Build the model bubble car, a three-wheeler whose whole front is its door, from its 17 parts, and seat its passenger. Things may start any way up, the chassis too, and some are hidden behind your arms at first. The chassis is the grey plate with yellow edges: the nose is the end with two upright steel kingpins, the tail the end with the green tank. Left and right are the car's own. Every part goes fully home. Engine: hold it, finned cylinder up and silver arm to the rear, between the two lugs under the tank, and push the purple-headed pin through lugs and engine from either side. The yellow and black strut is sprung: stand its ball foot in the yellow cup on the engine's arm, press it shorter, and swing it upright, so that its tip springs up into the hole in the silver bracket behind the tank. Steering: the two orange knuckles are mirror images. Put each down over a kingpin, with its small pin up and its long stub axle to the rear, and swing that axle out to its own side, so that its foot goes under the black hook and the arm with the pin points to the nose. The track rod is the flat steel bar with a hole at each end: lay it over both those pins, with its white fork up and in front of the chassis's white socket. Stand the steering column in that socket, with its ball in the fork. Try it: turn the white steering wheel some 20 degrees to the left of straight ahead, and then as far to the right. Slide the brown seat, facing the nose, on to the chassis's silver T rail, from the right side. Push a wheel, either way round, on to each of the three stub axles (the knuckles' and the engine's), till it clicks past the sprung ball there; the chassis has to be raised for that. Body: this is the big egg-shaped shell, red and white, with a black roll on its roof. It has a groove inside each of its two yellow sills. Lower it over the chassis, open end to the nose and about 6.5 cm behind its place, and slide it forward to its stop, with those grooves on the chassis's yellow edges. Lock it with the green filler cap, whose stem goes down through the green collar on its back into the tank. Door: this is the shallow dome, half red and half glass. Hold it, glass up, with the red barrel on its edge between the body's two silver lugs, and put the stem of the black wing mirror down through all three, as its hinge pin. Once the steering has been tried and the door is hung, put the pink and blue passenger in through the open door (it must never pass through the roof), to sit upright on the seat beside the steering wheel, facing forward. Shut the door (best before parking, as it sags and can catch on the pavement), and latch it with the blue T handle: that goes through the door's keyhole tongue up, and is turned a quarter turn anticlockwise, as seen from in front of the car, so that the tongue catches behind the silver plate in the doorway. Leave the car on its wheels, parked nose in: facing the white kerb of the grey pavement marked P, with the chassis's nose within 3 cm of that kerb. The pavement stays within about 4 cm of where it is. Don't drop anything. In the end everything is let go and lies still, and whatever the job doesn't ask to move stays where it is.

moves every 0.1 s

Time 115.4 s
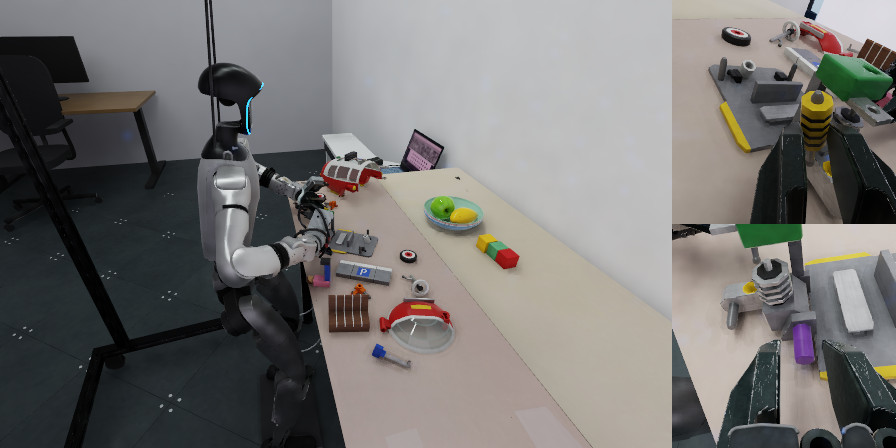C532 R495639450522542588593517469021e457607377 L496634474562508422428467440012e427614519

hold
L497500496
L495500492501500499490
L494500490
L493500489502501498490
L495503491
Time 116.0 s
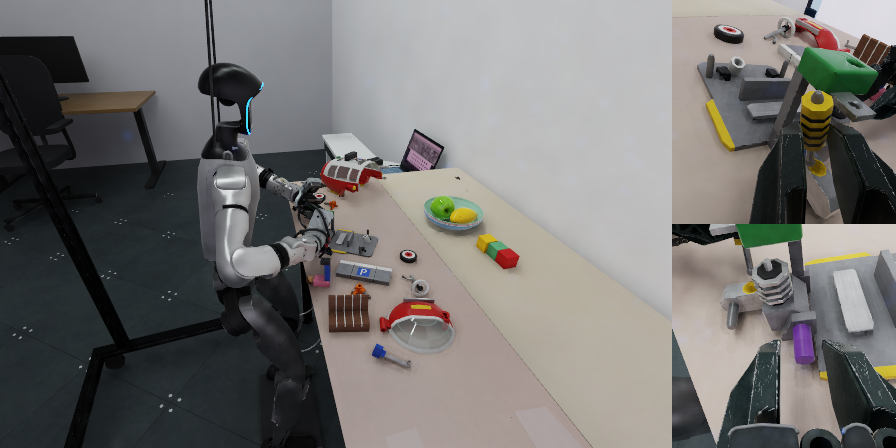C532 R495639450522542588593517469021e457607377 L494635471562508422427469439013e425615519

L497506493
L498508496
L498510497
L498510497
L498511497
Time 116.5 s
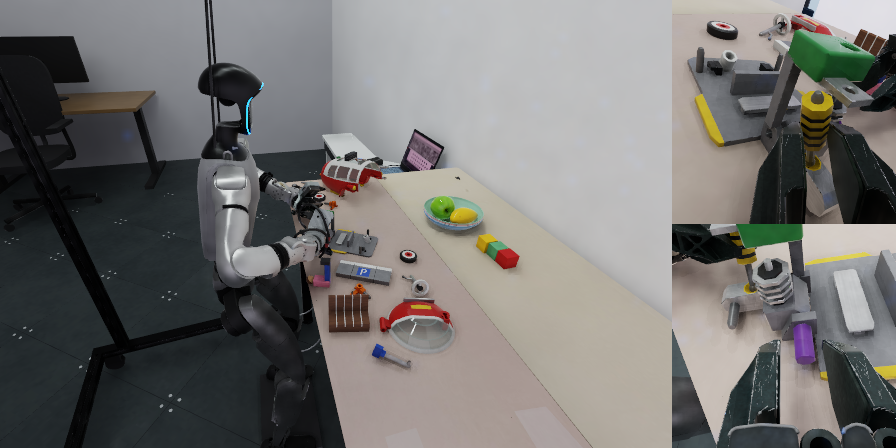C532 R495639450522542588593517469021e457607377 L493637470561507421426470440013e425617517

L499509498
L498507497505499500490
L497507497510499498490
L497506496513499496490
L497506497515500496490
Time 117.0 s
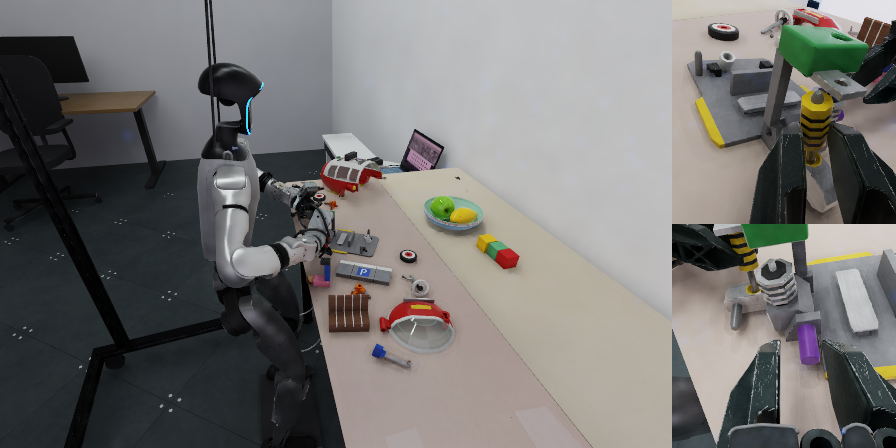C532 R495639450522542588593517469021e457607377 L493637468563511423425481437013e425616517

L497506497515499497490
L496507497515499497490
L496507497515499496490
L496507498516500496490
L497505498510500498490
